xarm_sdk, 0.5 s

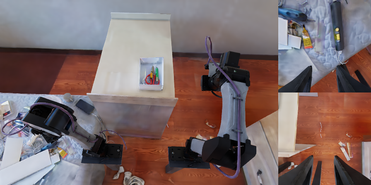R 275 -279 463, 48 -1 -88, -1 -100 1, 32. L 76 500 177, 5 7 -100, 73 -69 -1, 36. Camera -163 28 1071, 53 2 -85, 4 -100 0
right.set_servo_cartesian([275.4, -278.7, 462.7, 179.2, -28.9, 0.0])
right.set_gripper_position(299)
left.set_servo_cartesian([75.9, 500.1, 177.1, -179.3, -4.6, 46.5])
left.set_gripper_position(343)

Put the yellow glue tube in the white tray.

right.set_servo_cartesian([275.4, -278.6, 462.8, 179.3, -29.0, 0.1])
right.set_gripper_position(306)
left.set_servo_cartesian([55.9, 546.4, 111.0, -180.3, -5.9, 50.6])
left.set_gripper_position(351)
